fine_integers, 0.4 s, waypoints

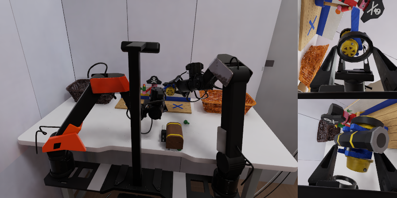R 401 -109 166, 67 63 -38, 10 -58 -81, 58. L 315 -53 141, 100 -2 -7, 8 44 89, 57. Camera -556 -117 520, 90 13 -41, 14 -99 1
40056,-10882,16602,-20392,3084,-8563,5836,31452,-5280,14112,9213,14425,8225,5732

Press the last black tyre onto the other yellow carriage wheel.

40046,-10878,16585,-20378,3064,-8570,1762,31797,-9522,15127,7305,14479,6511,1608
